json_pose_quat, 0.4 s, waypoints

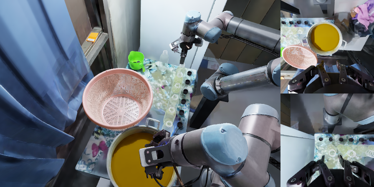R 286 -337 214, -2 -2 -100, 4 100 -2, 56. L 372 358 443, 51 -2 -86, 3 100 0, 52. Camera 356 505 1036, 13 -53 -84, -97 -24 0
{"right": {"position": [0.286, -0.337, 0.214], "rotation": [0.008, -0.021, -1.000, 0.008], "gripper": 0.056}, "left": {"position": [0.372, 0.358, 0.443], "rotation": [0.264, 0.017, 0.964, -0.005], "gripper": 0.052}}

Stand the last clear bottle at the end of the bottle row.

{"right": {"position": [0.393, -0.411, 0.242], "rotation": [0.010, -0.020, -1.000, 0.008]}, "left": {"position": [0.372, 0.359, 0.443]}}
